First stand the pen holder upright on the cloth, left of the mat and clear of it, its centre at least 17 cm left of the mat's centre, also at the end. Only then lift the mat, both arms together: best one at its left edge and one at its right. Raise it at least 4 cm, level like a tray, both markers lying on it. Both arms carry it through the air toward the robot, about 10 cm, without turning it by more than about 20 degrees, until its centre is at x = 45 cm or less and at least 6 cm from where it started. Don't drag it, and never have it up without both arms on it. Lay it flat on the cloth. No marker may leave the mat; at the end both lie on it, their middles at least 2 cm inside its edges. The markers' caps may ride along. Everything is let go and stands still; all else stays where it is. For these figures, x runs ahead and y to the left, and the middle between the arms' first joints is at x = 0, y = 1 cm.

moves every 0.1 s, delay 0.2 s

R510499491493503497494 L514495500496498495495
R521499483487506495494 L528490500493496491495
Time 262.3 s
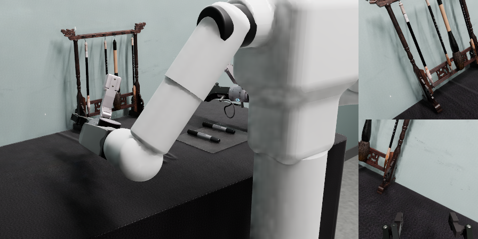C518 R520605661418509557550463578068e638581575 L430609587464513592588537529069e485582453

R516497485492503497500 L524489501496499494500
R516498484491503496493 L524490500496499493494
R522499482486506494493 L529490498493496490494
R515496486491503497495 L524489501496498494500
R515497485491503497492 L525490502496498494494
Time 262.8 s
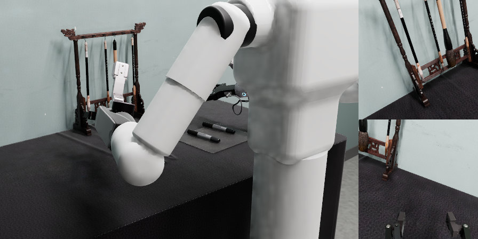C518 R528605654425526560554474580060e645579572 L440606587461528588591529531061e486582450

R522500481486506494493 L530491500492496490495
R515496486491504496500 L525489503497499493500
R515496486491504496493 L523488503497498493494
R523498482486506494493 L529491500493496490494
R514495487492503497495 L525488504497498494500
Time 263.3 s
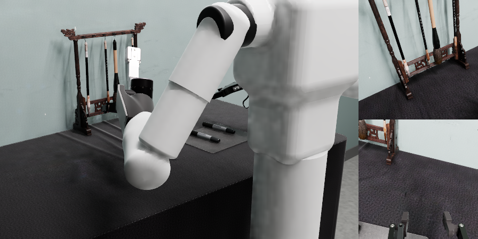C518 R537605646433546559560487579049e652577567 L453604586461545580592520534053e491586454

R514496487491504497492 L523489503497498494494
R522500480485506495493 L531493501493496490495
R514495488492504498500 L523490504497498493500
R512495490493504498493 L520490505498498493494
R516499486489504496493e498503497 L521495500495497493494e515506523
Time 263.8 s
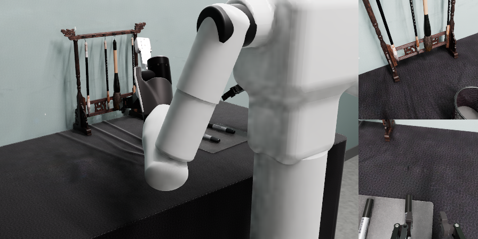C518 R546604638442561553566498575039e652578563 L467600586464557574592510537045e498591464

R514495487491504497495e499501499 L526492504497498492500e496499518
R510496495496502497500 L513494503498499496500
R506497495496502499493 L507494502498499499494
R507498494495503499493 L511497501498499497495e491496508
R506497494496502499500e502497504 L512497502498500497500
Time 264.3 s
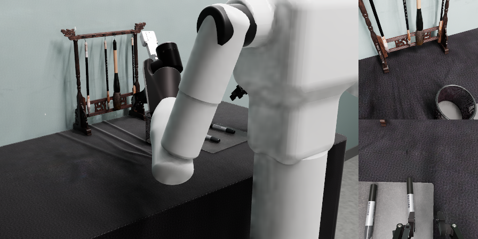C518 R552604633448572547570504572031e651580561 L475599586467566568591504540039e501592471

R505497496497502499500e507492508 L508497500498499498500
R507498497497501498500 L509497502499499498500
R505499496497501499500 L509497502499500498500e495498507
R505498498498502499500 L509498501498500497500e494497507
R504499495497501499500e509490510 L506498500
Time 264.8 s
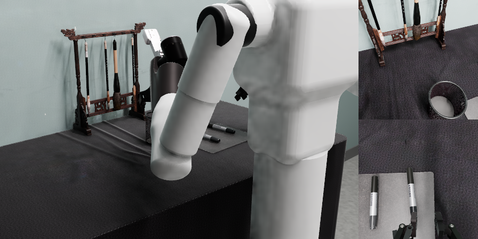C518 R556603630452577543573508568026e652579562 L481598586470570564591500542035e500592475

R503498498e513485513 L504498502499499499500
R503500500 L504499502
L501499501e489496499
Le487495497
L498499500
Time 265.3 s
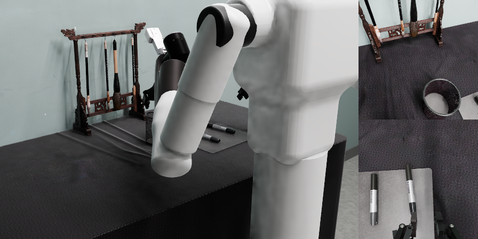C518 R557603629453578541573509567026e654576565 L483598586471572563590499543035e500591477

hold
hold
hold
hold
hold
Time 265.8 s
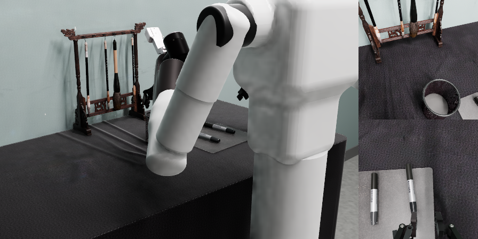C518 R557603628453578541573509568026e654576565 L482597586470572563590500543035e497591477

hold
hold
L496508512
L492515524500501500500
L491514522e473485507
L490514522e472483508
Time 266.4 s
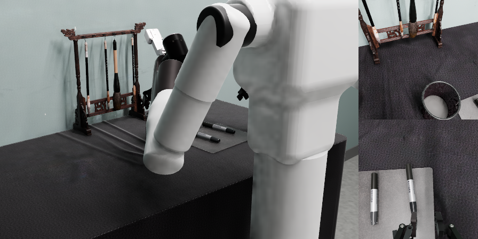C518 R557603628453578541573509568026e654576565 L481600591471572563591499542035e494589479

L489516524
L492515520
L495515513
L497515510e489492502
L498514507e488492501
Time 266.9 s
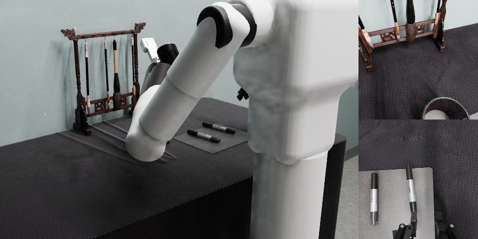C518 R557603628453578541573509568026e654576565 L477608601471572563591500542035e486583483

L497510505
L499508504
L499508503
L499507502
L499507502
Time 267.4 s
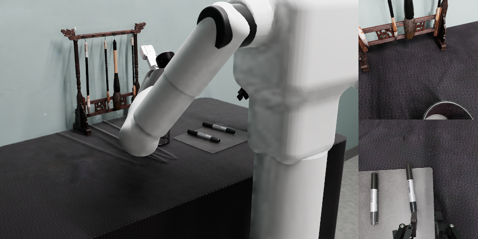C518 R557603628453578541573509568026e654576565 L476614603471572563591500542035e484581484

L499507502
L499507502
L499504502
L500501501500501500465
L500499501501501500465
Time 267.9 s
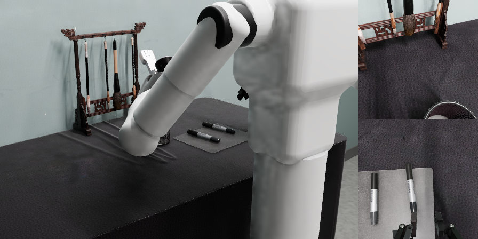C518 R557603628453578541573509568026e654576565 L476617604471572563591500542035e484581484

L500500500500500500478
L501500500500500500495
L502500501500501500495
L501500501500501500495
hold
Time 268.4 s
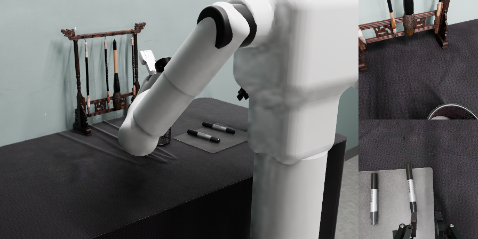C518 R557603628453578541573509568026e654576565 L476617604472572563591499541006e483581484

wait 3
L496488497
L492476493
L481478487
L474490481
L478499483
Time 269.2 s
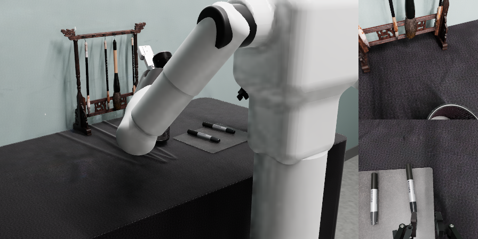C518 R557603628453578541573509568026e654576565 L473611602472572563591500541006e481580482

L480501483
L479500481e483487477
L478501481e484487479
L482502486
L487505489
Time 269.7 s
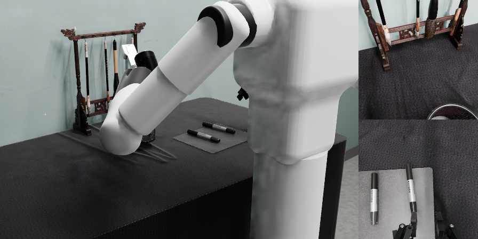C518 R557603628453578541573509568026e654576565 L460611593471572563591500541006e475576473

L488506489
L490506491
L493504494
L496505496
L498507498
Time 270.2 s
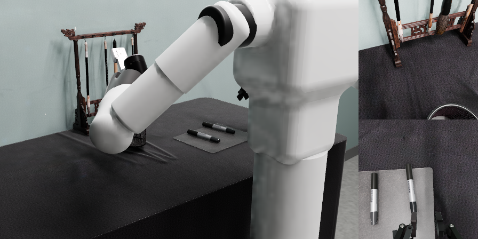C518 R557603628453578541573509568026e654576565 L456613589472572563591500541006e472573467

L499509498
L500510498
L500509498
L500507498
L500504498
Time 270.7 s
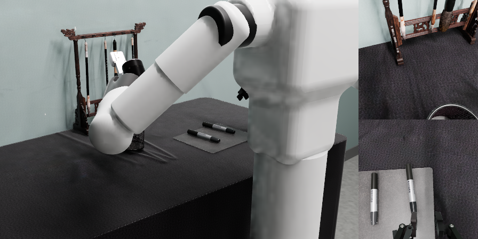C518 R557603628453578541573509568026e654576565 L454616588472572563591500541006e472573466

L500502499
L501502499500499500520
L501502499500500500520
L502501500500500499516
hold
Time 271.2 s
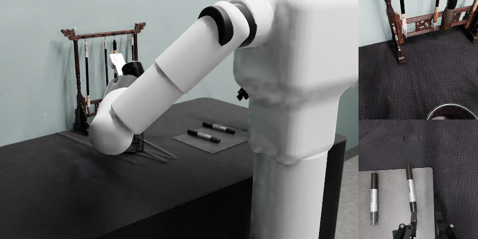C518 R557603628453578541573509568026e654576565 L454617588471572563591500541021e472573466

hold
hold
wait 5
R499505502499500499500 L502486498
R498510504 L504471495
R498509505499500499500e507485516 L502470497
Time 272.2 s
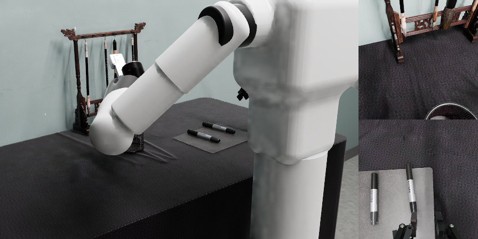C518 R557604628453579540573509568026e655575566 L455616587472573562591499542025e472574466

R498509504498500498500e510480521 L513480500499498499500
R500511506499499497500 L527487501496495496500
R499509506 L532490505497497495500
R498509505499500499500e504485515 L532494505497497495500e503502520
R498510505498500498500e505481519 L533498504496495495500e501499522
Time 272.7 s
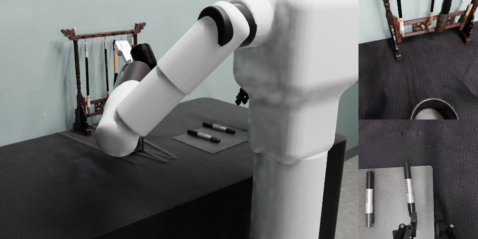C518 R556609631455580538573509568026e657570572 L464606586472577558589498546025e473574472

R500510506 L534497506495495496500
R498509506499499499500 L536501508495496495500
R498510505e500489512 L531502509495496496500
R499510505499500498500e501487514 L523503507495495499500
R500510505499500497500 L522507509496496499500
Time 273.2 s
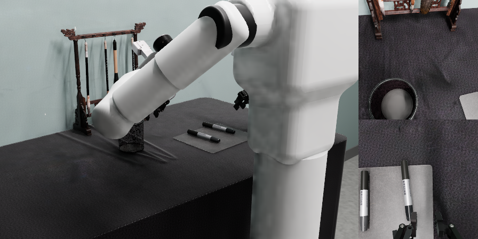C518 R555614633455582536573510568026e657566577 L484609588478585547583491555025e470567484

R497509506499500499500 L524512512496497498500
R497509505499499499500 L526515511496496497500e505483532
R498510504498499499500e497494510 L525515513497496498500e509488531
R497509505e497492511 L524516514497497498500
R499508506499500498500 L524516511497497497500
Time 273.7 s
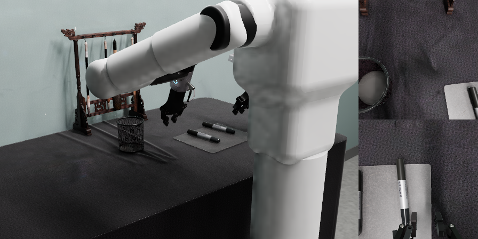C518 R554620634457584533572510569026e656564581 L497615592479590539577491563025e467554499

R499505504 L515511506498498498500
R498504503 L513511505498498499500e506492515
R498505502e499495506 L512511505498498499500e506490516
R499505502e499493507 L510506507498499500500
R500503503499500499500 L508506506
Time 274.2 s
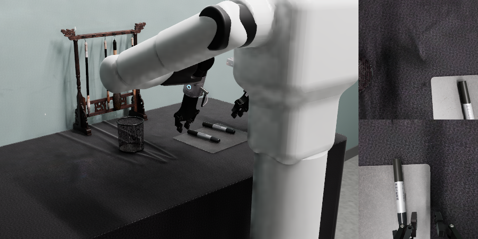C518 R553622636459585532572509569026e654563583 L506621595481592534575491566025e472554508

R499502502 L506505505499499499500
R499502502 L505505503
R499502501 L505505502499499499500e502495506
R499502501e499495505 L506505503e503494507
R499502501e499494506 L502502504500499500500
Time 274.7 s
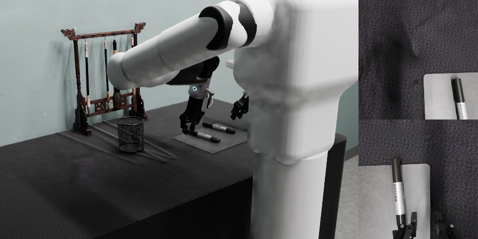C518 R553624637459586531572509569026e654561585 L512625597483594531573491567025e476553513

R500502502500499499500 L503502504
L501502503
hold
hold
hold
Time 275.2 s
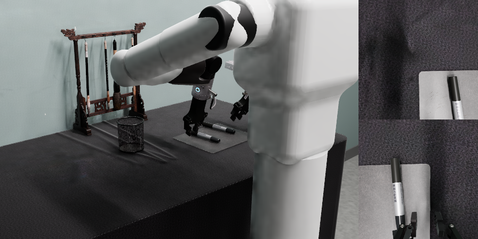C518 R553625637460586531572509569026e653560586 L513625599483594531573491568025e478553515

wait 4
R498508502 L499508504
R496514504 L499514508
R496515504 L500516507499499500500
R497508503 L500509504
R499507501 L501505501
R499508500 L500504500
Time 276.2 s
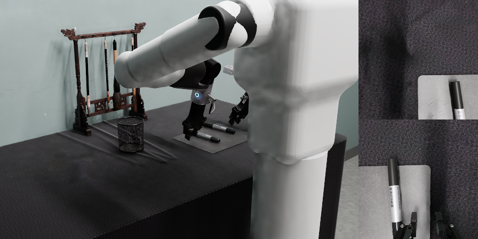C518 R552630638460586531572509569026e651562586 L512631601483594530572491569025e479554516

R500509499 L501505499
R500507499 L500504500
R501507500 L500504500
R501507500 L500505500
R501507499 L501504500
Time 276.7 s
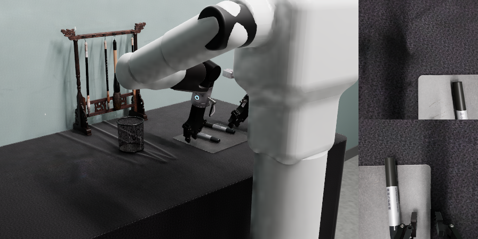C518 R551633639459586531572509569026e651563586 L512633601483594530572491569025e480555516

R500507499 L501503500
R500505499
R501504498
R502504498
R502504498
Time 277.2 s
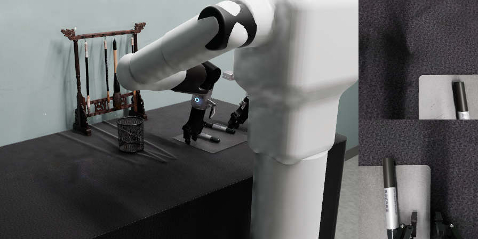C518 R551635639459586531572509569026e650564586 L512634601483594530572491569025e481556516

R502504498
R502504498
R502504498
R502504498
R502504498 L500501500
R502504498 L500502500
R502504498 L500502499
R502504498 L500502499
R502504498 L500502500
R502504498 L500503500
R502504498 L500503500
R502504498 L500502500
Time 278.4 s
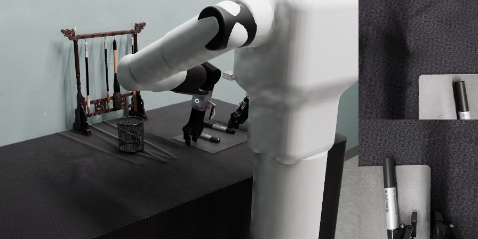C518 R551635639459586531572509569026e650564586 L512635601483594530572491569025e481556516

R502504498 L500502500
R502504498 L500503500
R502504498 L500500500
R502504498 L500500500
R502504498
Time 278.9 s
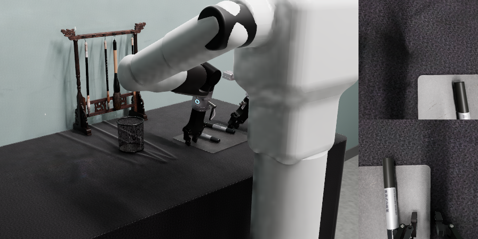C518 R551635639459586531572509569026e650564586 L513635602482594531572491569025e481556516

R502504498 L500499499
R502504498
R499503496 L501500500
R496503493 L502501502
R494503491 L503501503
R492502489 L504501503
R493502489 L504500502
R492501487 L505500502
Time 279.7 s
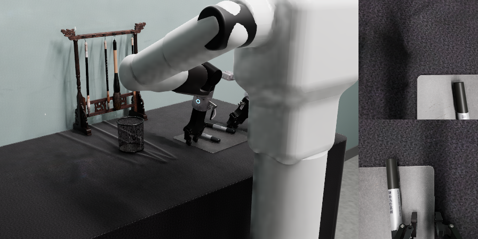C518 R550635639460586533572507569026e649565585 L513635603482594530572491569025e482556517

R492500488 L505499502
R493498488497498501500 L504497502
R493495488497498502500 L504494502
R492492490498498502500 L505491502
R493487492 L506484504
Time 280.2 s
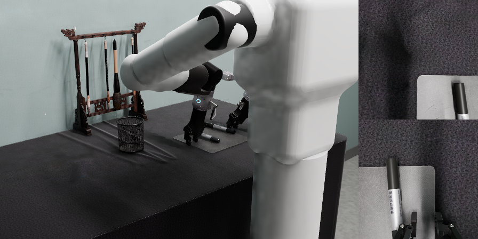C518 R550634637462586533573506568026e649566586 L513635602481594529571493570027e482556518

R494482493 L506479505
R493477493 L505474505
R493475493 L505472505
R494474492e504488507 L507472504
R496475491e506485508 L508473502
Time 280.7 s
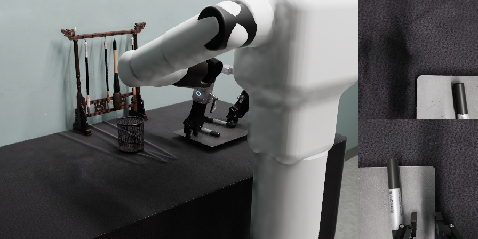C518 R550626637462587532573507569026e649564587 L513627602481594528571493570027e481553518

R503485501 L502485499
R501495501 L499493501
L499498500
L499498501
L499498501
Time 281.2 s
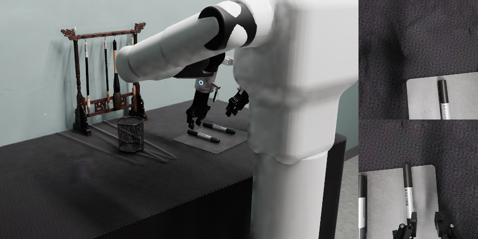C518 R548620634460586531571509570026e651560588 L515621602483594530572491569026e479551518

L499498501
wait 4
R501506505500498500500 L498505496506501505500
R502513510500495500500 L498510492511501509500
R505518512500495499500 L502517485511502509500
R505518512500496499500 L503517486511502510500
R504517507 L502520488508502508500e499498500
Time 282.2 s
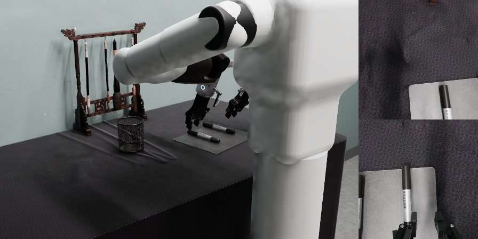C518 R549624637457586528567509573026e651560589 L514622601473586543573489567026e478552516

R503514504e499496504 L503522490505502505500e500494504
R500511501e499496504 L500514496504502504500
R501510501 L503512498502501502500
R500509501 L503512499
R500509500 L503511499e503496506
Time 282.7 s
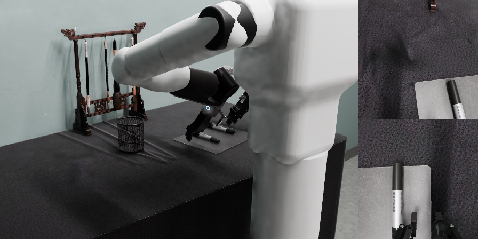C518 R550630639457586528566509575026e650559590 L513630598466578552575489565026e478552515

R500508500 L502508499e502492507
R500508500 L501505501
R500508499 L501506501
R500508499 L502507500
R500508499 L502508499
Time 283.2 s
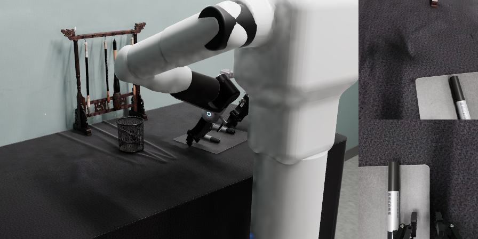C518 R549634639457586528566509575026e650560590 L513634598466578552575489565026e479552517

R501506499 L502506500e502496504
R501504498 L502505499e502495505
R502504498 L502505498
R502504498 L502505497
R502504498 L502505497
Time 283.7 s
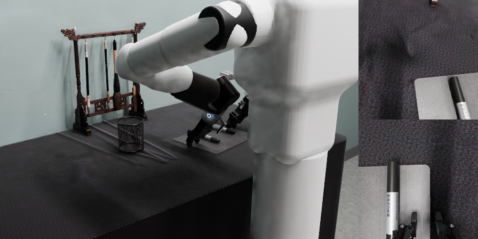C518 R549635640457586528566509575026e649560589 L513635598466578553575488565026e480551518

R502504498 L502505497
R501504498 L502505497
R501504498 L502505497
R500503496 L503503499
R497502495 L504502502
R496502493 L506502503
R495502491 L507501504
R495502491 L507501504e505494508
R496501492 L506501503e505494507
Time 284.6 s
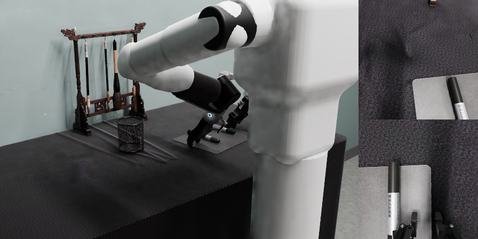C518 R548635639458586529566508574026e649561589 L514635600466578552575489565026e481550519

R496500493 L505499503
R496498493 L505498502
R496495493 L505495502
R495491494 L505491502
R495493495 L505492503
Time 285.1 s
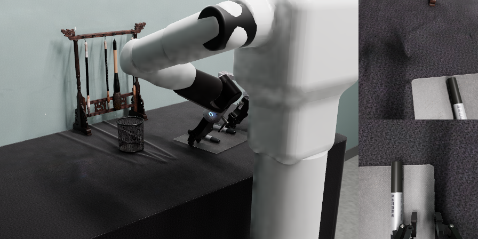C518 R548634638459586529567507574026e649561589 L515634600465579551574490566026e482549521

R495496496 L504495503
R495497496 L505498502
R495497495 L505498503
R495497495 L504498503
R495498496 L504498503
R495498496 L504498503
R495498496 L504498503
R495491495 L505491503
R494484495 L505484504
R494477496 L505477505
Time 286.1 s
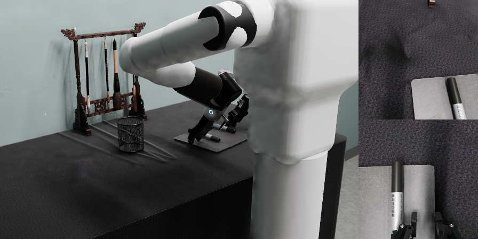C518 R549632638459587528567507574026e649560590 L515632599465579551574490566027e481547521

R494475496 L505475504
R495474494 L506474503
R496474493 L507474501
R496484494499498502500e504489505 L507483502
R495493495e501492504 L506493503
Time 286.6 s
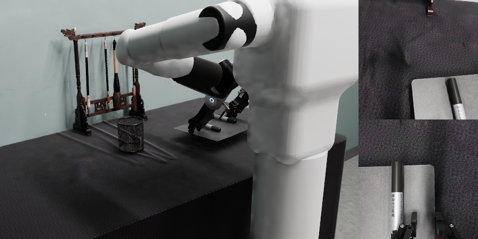C518 R549622637459587529567507574026e651558590 L515622599465579551574490566027e479543521

R495498494 L505498503
R494498494 L505498503
R494498494 L505498503
R494498494 L505498503
R494498494 L505498503
R494498494 L505498503
R500497487 L511497496
R506496479 L516496488
R514498472 L524496481
